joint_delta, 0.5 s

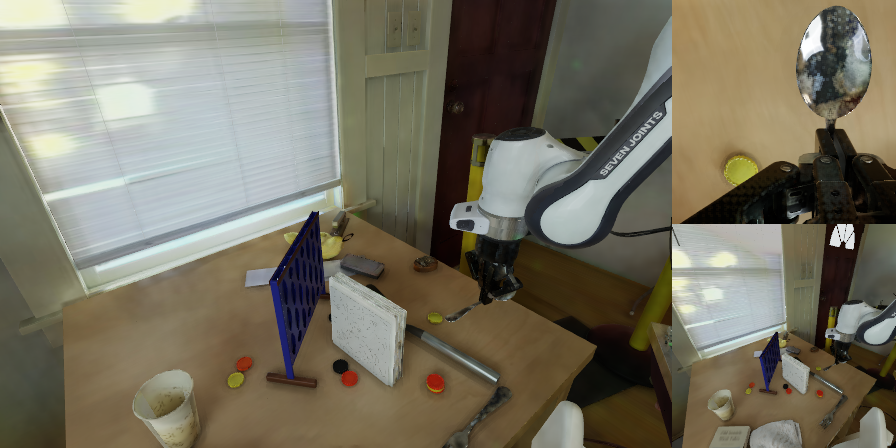R joints -9 4 -6 -150 -9 156 -54, 427 -114 94, 2 -6 -100, -74 67 -6, 6. Camera 425 524 587, 41 -78 -47, -90 -44 -6

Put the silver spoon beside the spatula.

R477518534505560520201494
